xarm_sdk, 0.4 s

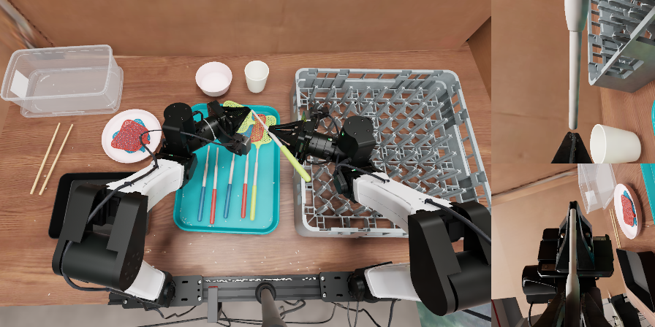R 355 -35 212, 37 92 -9, -28 2 -96, 9. L 423 29 194, 55 -82 -15, -27 0 -96, 0. Camera 70 35 793, 33 0 -94, -2 -100 -1
right.set_servo_cartesian([355.0, -35.1, 211.7, -95.2, 15.5, -23.3])
right.set_gripper_position(78)
left.set_servo_cartesian([423.4, 29.5, 194.2, -99.1, -13.1, -144.0])
left.set_gripper_position(0)

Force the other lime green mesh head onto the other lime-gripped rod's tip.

right.set_servo_cartesian([347.3, -44.1, 212.0, -95.2, 15.5, -23.2])
right.set_gripper_position(0)
left.set_servo_cartesian([425.6, 33.3, 195.1, -102.1, -13.4, -142.1])
left.set_gripper_position(172)
